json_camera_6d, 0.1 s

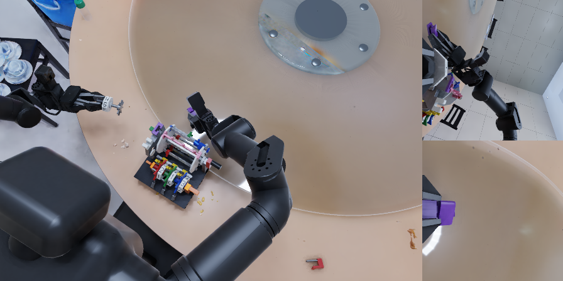R -66 -103 1028, -39 -34 86, 82 -55 16, 22. L -379 -131 884, 98 13 -12, -17 81 -57, 26. Camera 1010, 0 -30 -95
{"right": {"position": [-0.066, -0.103, 1.028], "rotation": [-0.418, -0.764, -0.491, 0.820, -0.550, 0.158], "gripper": 0.022}, "left": {"position": [-0.379, -0.131, 0.884], "rotation": [-0.019, -0.579, -0.815, -0.172, 0.805, -0.567], "gripper": 0.026}}

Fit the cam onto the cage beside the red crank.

{"right": {"position": [-0.066, -0.103, 1.028], "rotation": [-0.421, -0.763, -0.491, 0.819, -0.552, 0.156], "gripper": 0.000}, "left": {"position": [-0.377, -0.115, 0.877], "rotation": [-0.080, -0.527, -0.846, -0.302, 0.821, -0.484], "gripper": 0.000}}
